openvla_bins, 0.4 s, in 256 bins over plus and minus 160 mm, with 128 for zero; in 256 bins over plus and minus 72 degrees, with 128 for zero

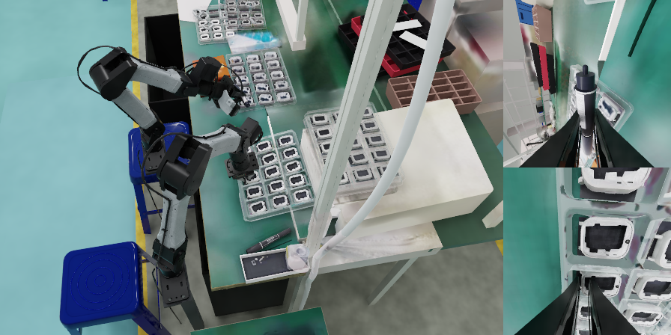R -21 32 1391, 14 51 85, 96 -29 2, 15. L -37 -254 1480, 79 10 61, -49 71 51, 19. Camera 1204, 0 -55 -84

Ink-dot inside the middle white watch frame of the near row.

129 121 121 131 130 127 0 128 128 128 128 128 128 0
